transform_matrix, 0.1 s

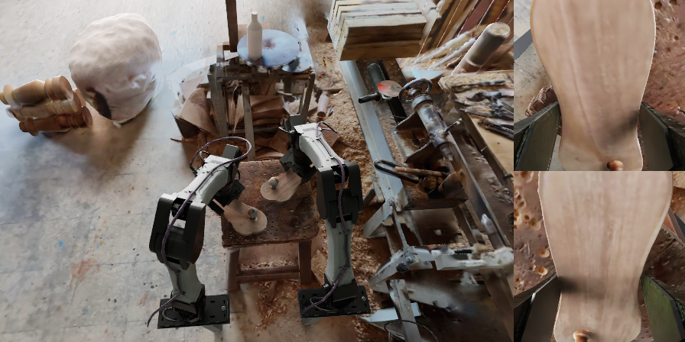R 427 -149 55, 15 -17 -97, -76 -65 0, 75. L 321 104 58, 15 18 -97, 74 -67 -1, 74. Camera -118 26 952, 54 -3 -84, -6 -100 0
right matrix: 0.634 -0.760 0.145 0.427 -0.740 -0.650 -0.173 -0.149 0.225 0.002 -0.974 0.055; gripper: 0.075
left matrix: 0.656 0.740 0.150 0.321 0.718 -0.673 0.179 0.104 0.233 -0.009 -0.972 0.058; gripper: 0.074

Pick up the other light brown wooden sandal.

right matrix: 0.427 -0.899 0.100 0.425 -0.873 -0.438 -0.212 -0.159 0.234 0.003 -0.972 0.064; gripper: 0.035
left matrix: 0.607 0.784 0.129 0.324 0.762 -0.621 0.184 0.093 0.224 -0.014 -0.974 0.052; gripper: 0.033
